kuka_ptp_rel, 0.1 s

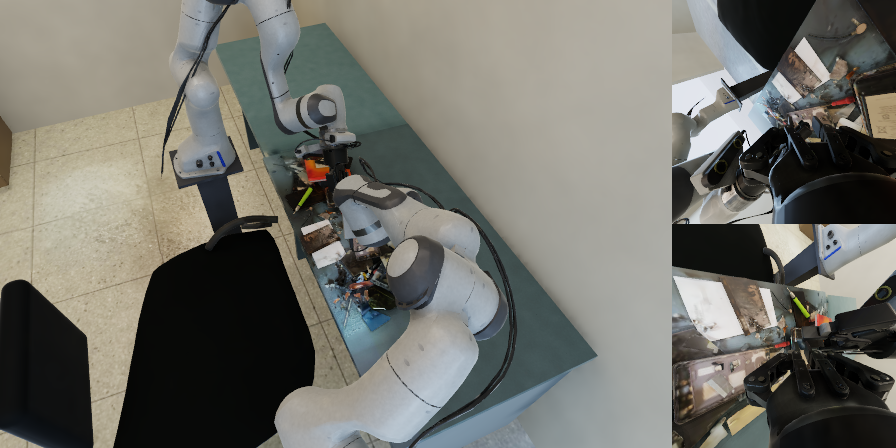R joints 15 50 51 -110 25 174 25, 318 98 106, -18 72 -67, 19 69 69, 14. L joints 6 21 -56 -138 -79 157 69, 303 114 108, -18 -70 -69, 59 49 -64, 39. Camera -52 -705 1112, 24 58 -78, 92 -38 0

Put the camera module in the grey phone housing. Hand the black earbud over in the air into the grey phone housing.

R: PTP_REL {A1 -0.25, A2 -0.62, A3 -0.37, A4 -0.22, A5 -0.11, A6 -0.34, A7 0.03}
R: GRIP(0.0)
L: PTP_REL {A1 1.79, A2 -1.65, A3 -1.36, A4 -1.90, A5 -2.00, A6 -0.95, A7 1.55}
L: GRIP(37.7)
